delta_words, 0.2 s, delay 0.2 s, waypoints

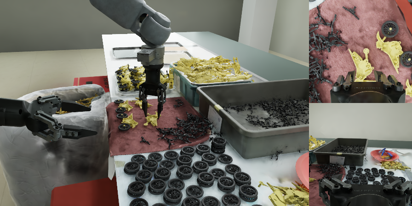R -121 235 463, 91 26 32, 32 1 -95, 102. L -8 403 824, -2 100 -4, -94 0 35, 46. Camera 421, 0 39 92, 100 0 0

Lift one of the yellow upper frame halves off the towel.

R right 0 close 3 L right 1 near 1 ccw 1 close 16
